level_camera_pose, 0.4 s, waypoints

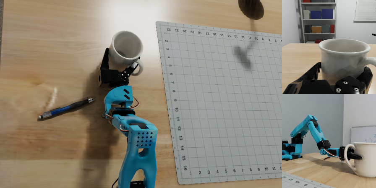R 193 729 429, -12 0 99, 99 0 12, 71. Camera 784, 31 87 39, 94 -34 0
R548682357488500599599500512071

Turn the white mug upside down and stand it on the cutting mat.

R549677358488506599599496512030
